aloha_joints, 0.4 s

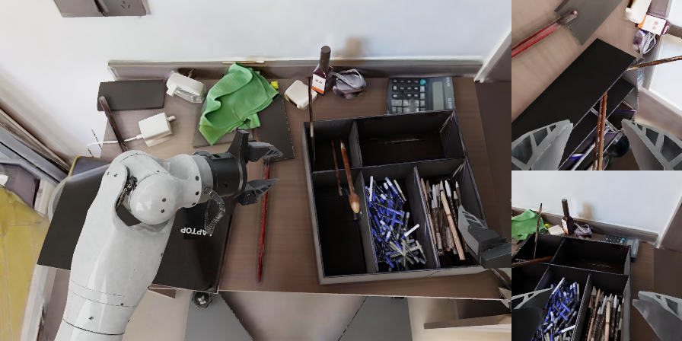R joints -119 -78 124 -134 0 49 48, 356 -295 236, 77 24 -59, 29 -96 -1, 79. L joints 80 -72 -74 -94 -139 19 62, 453 24 143, 37 -71 -60, 71 -21 68, 45. Camera 170 -3 843, 37 8 -93, 4 -100 -7
[1.396, -1.261, -1.299, -1.647, -2.431, 0.329, 1.078, 0.58, -2.073, -1.366, 2.157, -2.344, -0.008, 0.856, 0.840, 1.00]

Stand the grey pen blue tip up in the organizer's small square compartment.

[1.356, -1.208, -1.316, -1.629, -2.353, 0.374, 1.123, 0.42, -2.073, -1.366, 2.157, -2.344, -0.008, 0.856, 0.840, 1.00]
